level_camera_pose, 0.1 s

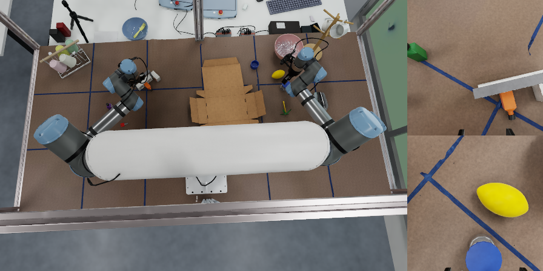R 548 1505 744, 0 100 0, 74 0 68, 77. L -440 1446 690, -14 98 15, 85 4 52, 52. Camera 1628, -1 97 23, 100 1 0
R637876436500600500574500568077 L390861422486598515585504552052

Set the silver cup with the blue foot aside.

R639888435500600500574500567076 L411871435463584540577503564052
